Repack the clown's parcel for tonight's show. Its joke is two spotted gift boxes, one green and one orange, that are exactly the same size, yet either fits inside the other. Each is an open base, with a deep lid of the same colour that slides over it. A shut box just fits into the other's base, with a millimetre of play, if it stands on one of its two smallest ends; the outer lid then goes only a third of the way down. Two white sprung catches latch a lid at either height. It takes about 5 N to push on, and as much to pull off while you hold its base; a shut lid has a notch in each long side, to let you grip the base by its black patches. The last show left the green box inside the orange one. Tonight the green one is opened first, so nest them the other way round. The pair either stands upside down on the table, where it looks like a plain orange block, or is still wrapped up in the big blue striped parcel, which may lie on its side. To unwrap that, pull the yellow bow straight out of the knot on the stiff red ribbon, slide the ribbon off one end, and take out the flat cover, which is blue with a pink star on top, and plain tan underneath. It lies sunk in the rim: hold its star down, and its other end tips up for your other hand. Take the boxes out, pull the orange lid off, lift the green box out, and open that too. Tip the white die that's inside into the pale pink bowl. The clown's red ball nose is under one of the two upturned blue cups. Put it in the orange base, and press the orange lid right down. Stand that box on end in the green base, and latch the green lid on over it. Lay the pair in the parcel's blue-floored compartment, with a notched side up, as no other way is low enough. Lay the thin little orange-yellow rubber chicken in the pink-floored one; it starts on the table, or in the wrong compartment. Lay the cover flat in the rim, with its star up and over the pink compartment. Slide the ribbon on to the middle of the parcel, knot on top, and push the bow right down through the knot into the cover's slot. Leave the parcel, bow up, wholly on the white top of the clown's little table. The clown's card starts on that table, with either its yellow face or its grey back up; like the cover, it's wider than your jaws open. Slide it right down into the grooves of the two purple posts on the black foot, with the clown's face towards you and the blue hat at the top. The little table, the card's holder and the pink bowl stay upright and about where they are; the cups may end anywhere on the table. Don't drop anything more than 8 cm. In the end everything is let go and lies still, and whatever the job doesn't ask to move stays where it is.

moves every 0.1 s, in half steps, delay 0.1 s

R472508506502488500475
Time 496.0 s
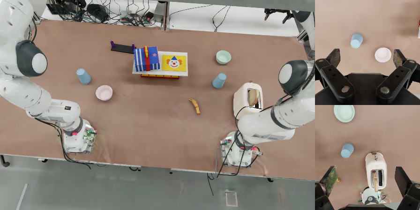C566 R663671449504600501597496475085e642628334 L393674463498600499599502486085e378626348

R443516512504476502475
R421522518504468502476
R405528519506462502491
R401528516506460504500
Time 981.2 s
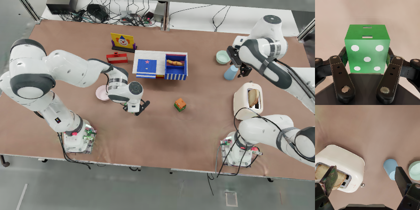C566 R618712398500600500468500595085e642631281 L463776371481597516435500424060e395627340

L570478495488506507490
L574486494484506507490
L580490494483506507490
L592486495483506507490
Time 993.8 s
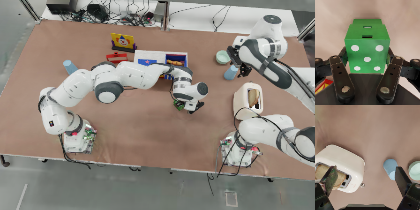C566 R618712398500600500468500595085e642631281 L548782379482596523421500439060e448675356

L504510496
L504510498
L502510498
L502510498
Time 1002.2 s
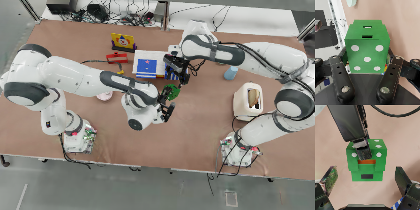C566 R528718378476589461433513573085e626626322 L524729371547551572471586457060e397628334

L496492502
hold
hold
hold
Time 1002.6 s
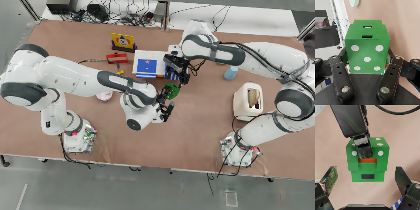C566 R528718378476589462433513573085e627626322 L523727372548550572472587458060e395627333

L502504500
L504504500
L504504500
L504504500
L504504500
L504504500
L504504500
L504504500
L504504500
L504504500
L504504500
R496514494 L504504500
R491528489 L504504500
R489538485502500500500 L504504500
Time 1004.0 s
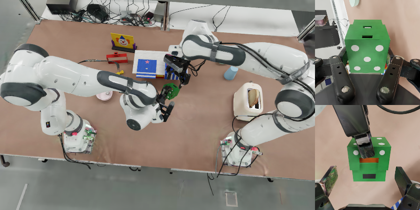C566 R529718377476589461433514573085e627626321 L523727372548550572472587458060e395627333

R485542485 L504504500
R483538485 L504504500
R483528491 L504504500
R483522493 L504502500
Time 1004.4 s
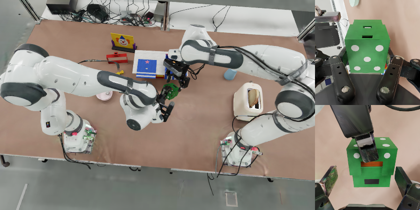C566 R528723375477589461433514573085e626626321 L523728371548550572472587458060e395627333

R482520495504498500500
R479522494 L504498502
R479524494 L504498502
R479528494 L504498502
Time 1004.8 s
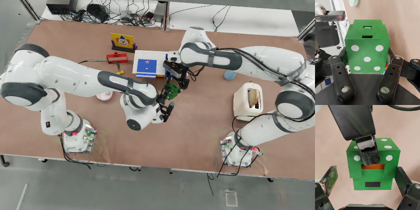C566 R528725374477590462433514573085e626626321 L523728371547550572472586458060e395627333

R481526493 L504494502
R481522493 L504492502
R481518493 L504488502
R482516495 L504486504
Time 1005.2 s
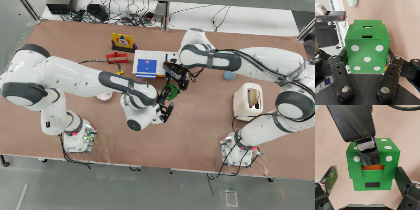C566 R528727374477590463433513573085e626626321 L523729371547551572472586458060e396627334

R482516495 L504486504
R484516495 L504486504
R486514495 L504486504
R486514495 L504484504
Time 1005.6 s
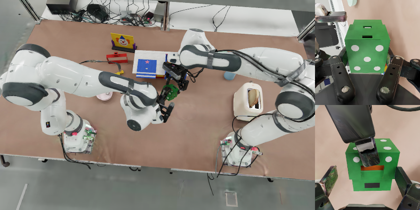C566 R527727374476590463433512573085e626626321 L523730371547551572472586458060e396627334

R486514495 L506484504
R486514495 L506484504
R486514495 L506484504
R486514495 L506484504
R486514495 L506484504
R486514495 L506486504
R486514495 L506486504
R486514495 L506486504
R486514495 L506486504
R486514495 L506486504
R486514495 L506486504
R486514495 L506486504
R486514495 L506486504
R486514495 L506486504
R486514495 L506486504
R486514495 L506486504
R486514495 L506486504
R486514495 L506486504
R486514495 L506486504
R486514495 L506486504
R486514495 L506486502
R488504501 L506486502
R488494505 L506486502
R491484511 L506486502
R491476515 L506486502
R493478513 L504488500
R495482512 L494502498
R497486510 L484514499
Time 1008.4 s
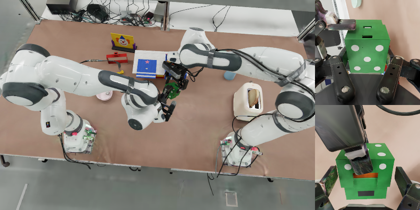C566 R527725374476590464433512573085e626626321 L526726372548549573474587458060e396627334

R499488510 L480520498
R499490510 L480520498
R499490510 L480520498
R499490510 L480520498
R499490510 L480520498
R499490510 L480520498
R499492512 L482518497
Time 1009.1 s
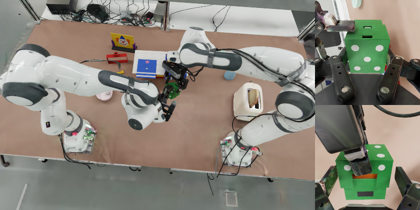C566 R527724374476590463433512573085e626626321 L525726372548549573473587459060e396627334

R499498510 L488512499
R501502508 L492504499
R500506506
R502506506 L500496498
